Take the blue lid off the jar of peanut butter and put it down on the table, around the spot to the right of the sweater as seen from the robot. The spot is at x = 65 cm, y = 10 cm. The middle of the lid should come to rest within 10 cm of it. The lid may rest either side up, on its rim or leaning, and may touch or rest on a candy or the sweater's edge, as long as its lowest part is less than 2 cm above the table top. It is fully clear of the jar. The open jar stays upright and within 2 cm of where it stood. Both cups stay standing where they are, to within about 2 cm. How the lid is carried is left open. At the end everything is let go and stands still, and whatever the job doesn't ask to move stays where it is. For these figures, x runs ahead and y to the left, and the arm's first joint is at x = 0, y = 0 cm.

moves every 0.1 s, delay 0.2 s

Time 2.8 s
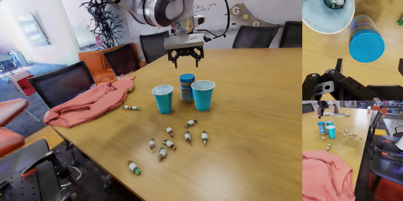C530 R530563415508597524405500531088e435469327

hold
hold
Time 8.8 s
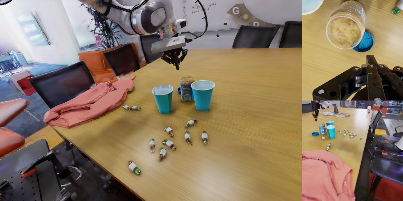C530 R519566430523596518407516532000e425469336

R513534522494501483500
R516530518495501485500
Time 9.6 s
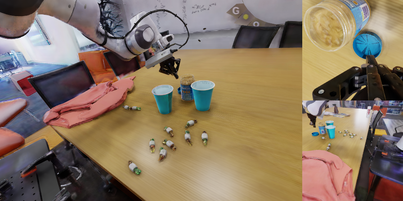C530 R521582434545589505415541533000e419484347

R508515517497498487500
R506514518497497488500
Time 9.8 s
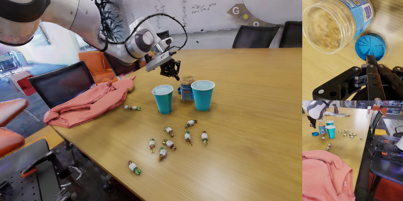C530 R523584434550587502418547534000e418488348

R506512517498497489500
R505512516498497490500
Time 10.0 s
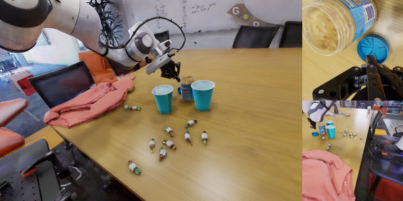C530 R523586434553585500420550533000e417491349

R504512515498497490500
R502513515498497492500
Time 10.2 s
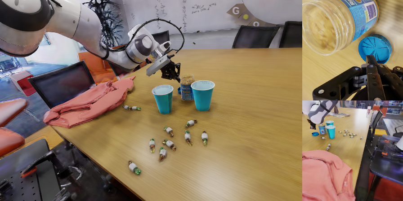C530 R525587434556583499422554533000e417494349

R501513516498497494500
R500510515499496495500
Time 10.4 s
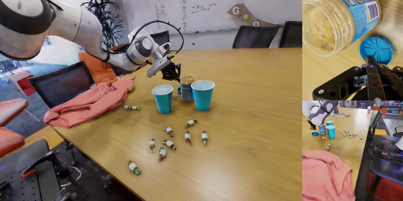C530 R525589434558581498424555533000e417496350

R499508514499497496500
R499506513499497496500
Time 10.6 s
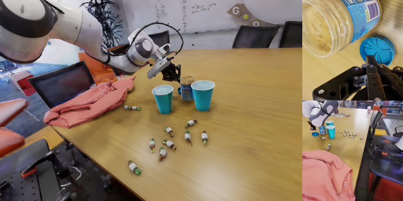C530 R525589435559581498424556532000e417497350

R499505512499497496500
R498505512499497497500
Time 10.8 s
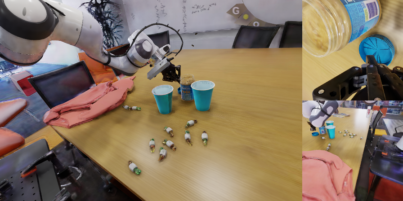C530 R526590435559581498424556532000e417498349

R498505511499497497500
R498504511500497497500
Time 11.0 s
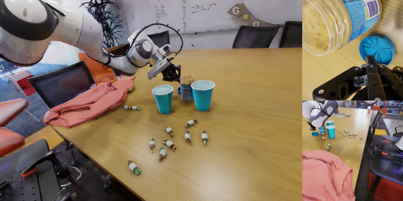C530 R526590435560580498424557532000e417499349

R499500511500498498500
R500496510
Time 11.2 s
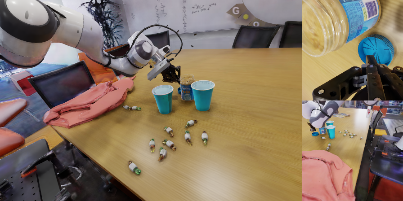C530 R525592436560580498424558530000e417500349

R501493507
R502494504
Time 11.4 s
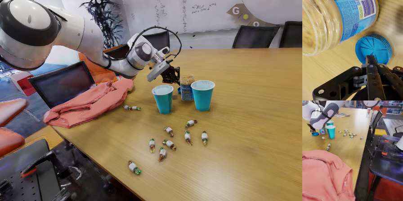C530 R525592438561579499425559530000e417502349

R501497500
hold
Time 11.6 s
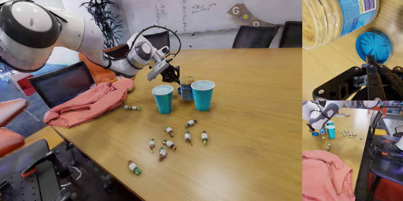C530 R525591438562579499425559530000e417503349

R498502498
R498502499
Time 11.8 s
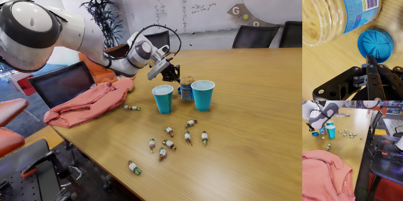C530 R526591438562579499425559530000e417503349

R498501499
R498501499
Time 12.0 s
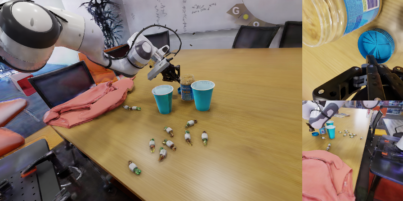C530 R526591438562579499425559530000e417503349

R498500500
R498500500
R498500500
R498500500
R498500500
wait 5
R500507499
R501515499
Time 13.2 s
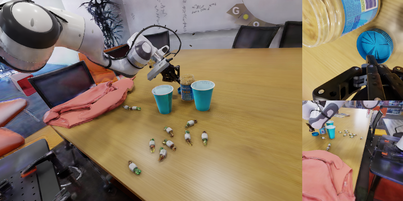C530 R525591438561579499425559530000e417503349

R501521500
R503525502
R504523504
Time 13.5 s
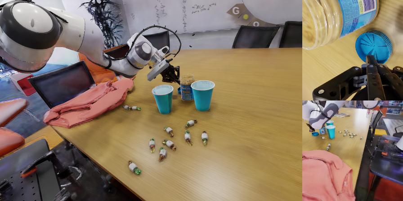C530 R525593437561579498425559529000e417504349

R505520505503499499500e511537487
R505516506503500499500
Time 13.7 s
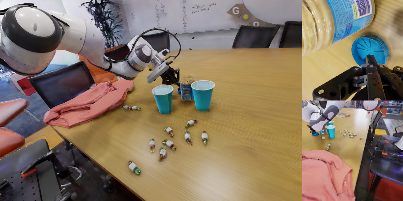C530 R524597437561580497424559528000e418508348

R505512506503500498500e509530488
R504507507503500498500
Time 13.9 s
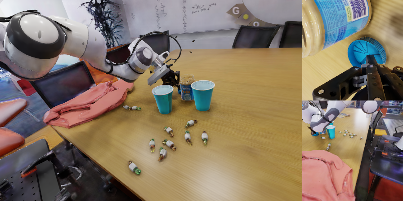C530 R524600437560580497424558528000e419510347

R501505507503500498500
R496503507504502499500
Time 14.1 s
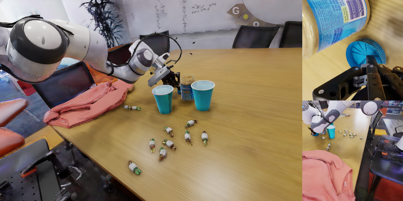C530 R525601437560580498424559528000e419512347

R491501507504503500500
R484501508506506502500
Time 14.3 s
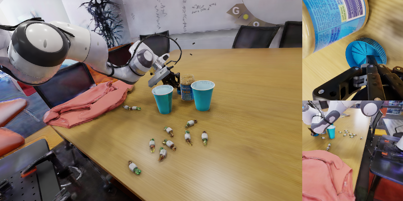C530 R524601438560580498424558528000e419513346

R478501508507508504500
R471500508508511506500
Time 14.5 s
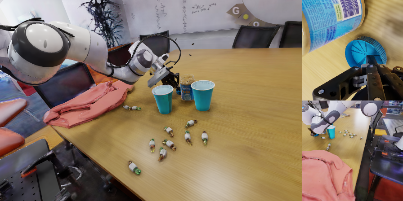C530 R523602439560580498424558530000e419512347

R467499507509513508500
R464498506510515510500
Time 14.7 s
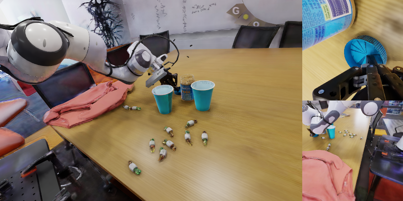C530 R519602440558581498424555534000e417511348

R463498505510516511500
R464499503510517511500
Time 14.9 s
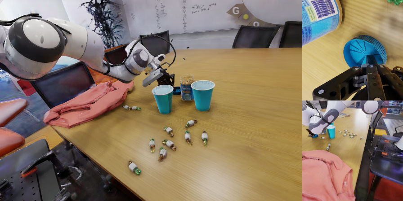C530 R513602442554584499424550543000e415507350

R465499501510517511500
R469500499510518512500
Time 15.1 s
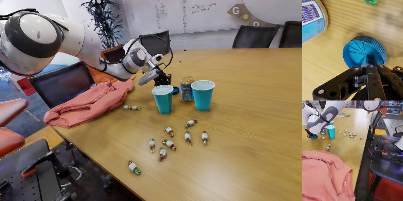C530 R509602444551586499425545548000e414505351

R473499498510518512500
R480499497510518512500
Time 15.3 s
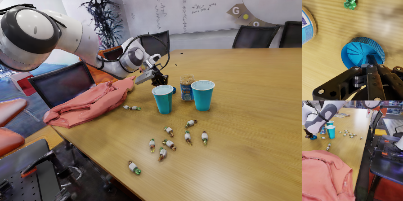C530 R503603445546589500427538557000e412502352

R485498497510518512500
R490499496510518512500
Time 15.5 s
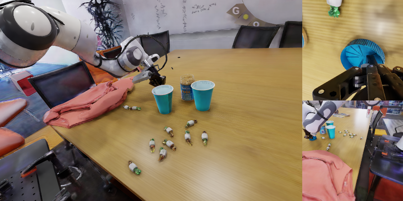C530 R500603445541591501430531564000e412500352

R493499496510517512500
R501495495510517512500
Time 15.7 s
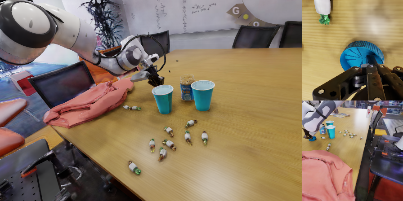C530 R498603446538592502432527568000e412499352

R507491494510518511500
R512483494510518511500
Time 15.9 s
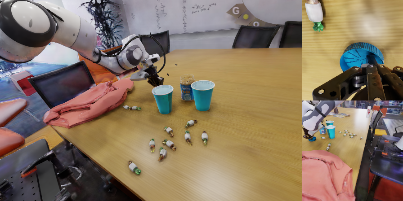C530 R497603446533594503436520574000e413498351

R515477494510518512500
R515474495509516511500
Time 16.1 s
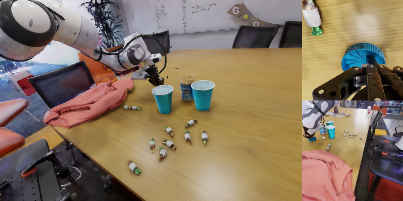C530 R498602445530595505440514579000e415497350

R515474496509515510500
R511481498507512507500
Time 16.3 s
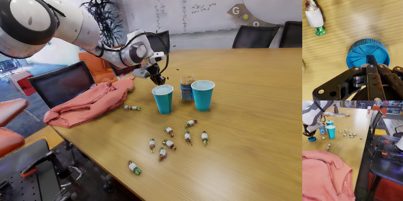C530 R501597444524597507446507584000e417494349

R506490499505509505500
R503496499503506504500
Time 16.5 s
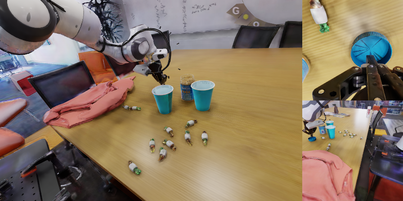C530 R502595444522597509449504586000e418493348

R502500499502505503500
R503499499502505502500
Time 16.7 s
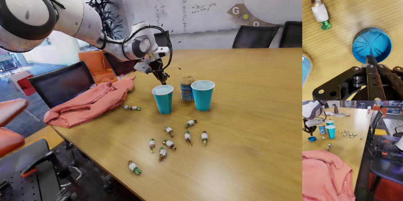C530 R502594444521597509450502587000e419493348

R505499499502504501500
R505498499
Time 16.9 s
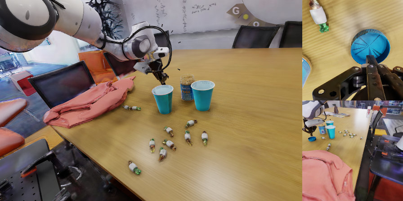C530 R501594444520597510452501588000e419493348

R504498500
R503499500
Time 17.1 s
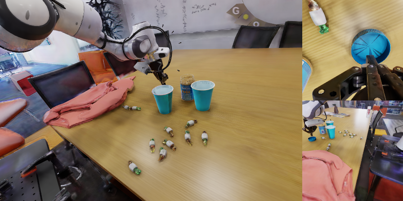C530 R502594444520598510454500589000e419493348

hold
hold
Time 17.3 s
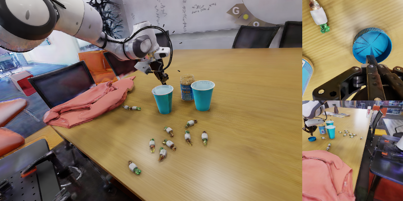C530 R503594444520597510454500589000e420493347

hold
R500500501500499500540
R500500501500499500540
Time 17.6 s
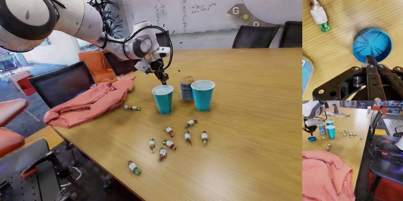C530 R503594444520597511454500589002e420493347

R500501501500499500540
R500501500499499500540
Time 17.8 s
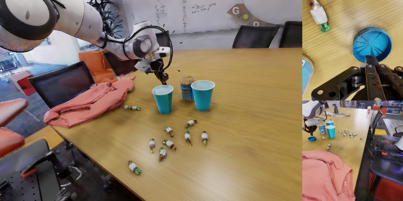C530 R503594444520597511454500589018e420493347

R498506501499499500540
R497511503499499500540
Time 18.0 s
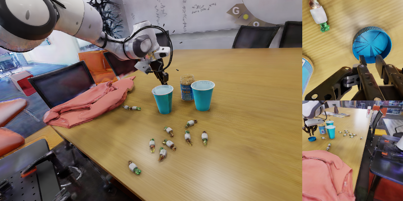C530 R503593444520597511454500589037e420493347

R496518504500499500540
R496522505500499500537
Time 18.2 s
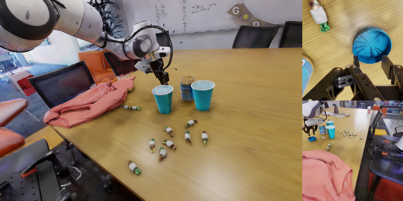C530 R502594444519598510454500589051e420493347

R497520505500500499528
R498519505500500499518
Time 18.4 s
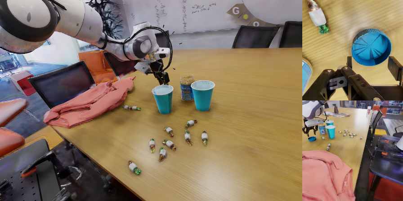C530 R501597444519598510454500589075e419495348

R499516505501500499508
R501515505
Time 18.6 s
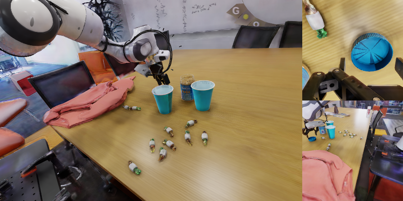C530 R501599444519598509453501588088e419497348

R501512504
R502511504
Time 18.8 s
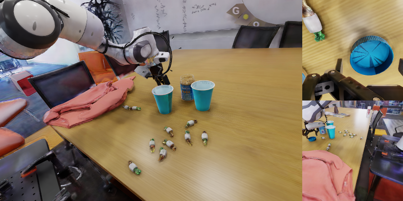C530 R501601444519598509453501588088e419499348

R503512504
R503511504
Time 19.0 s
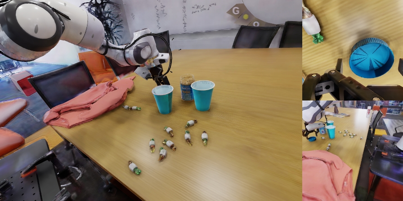C530 R500602444519598509453501588088e419499348

R503511503
R504510502
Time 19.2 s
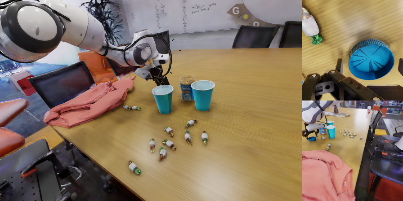C530 R500603445519598509453501588088e419501348

R504507502
R504505502
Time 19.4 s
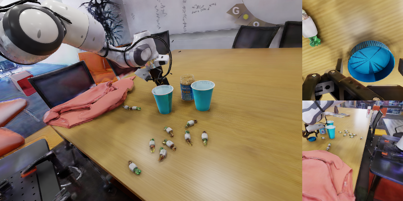C530 R500604445519598509453501588088e419502348

R504504502
R503504502
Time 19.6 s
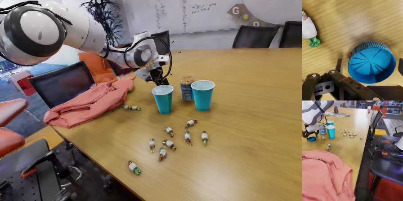C530 R500604445519598510453501588088e420502348

R503504502
R502504501
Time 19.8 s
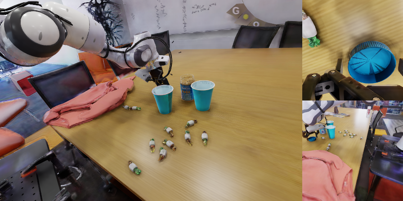C530 R501605445519598510453500588088e420503348

R502503501
R501501501
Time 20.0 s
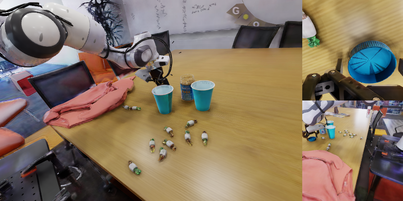C530 R501605445519598510453500588088e420503347

R501500502
hold
